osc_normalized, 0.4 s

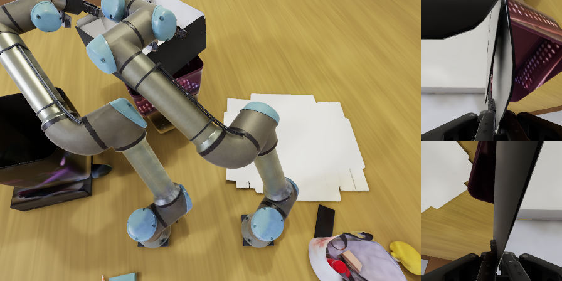R 636 75 574, 58 -47 -67, 63 78 0, 3. L 768 404 574, 59 -47 -66, 63 78 0, 4. Camera -110 -25 1092, 48 0 -88, 0 -100 0

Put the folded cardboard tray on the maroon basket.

[-0.035, 0.024, 0.062, -0.027, -0.021, 0.000, 0.18, -0.034, 0.028, 0.059, -0.008, -0.020, -0.016, 0.16]
